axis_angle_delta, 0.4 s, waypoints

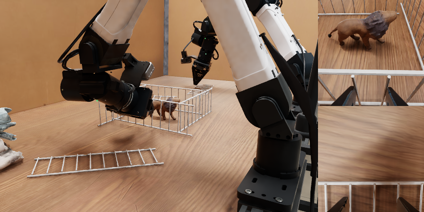R 439 -468 37, 29 4 -96, 22 -98 3, 41. L 328 114 58, 1 -89 -45, -100 0 -2, 27. Camera -53 709 243, 49 -84 -24, -87 -50 0

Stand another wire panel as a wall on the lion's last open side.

right position: -1.0 0.7 -2.2; rotation: 0.61 0.75 0.24 2.7; gripper: 4.2
left position: -0.1 0.0 -0.8; rotation: 0.18 0.97 0.15 1.6; gripper: 1.5
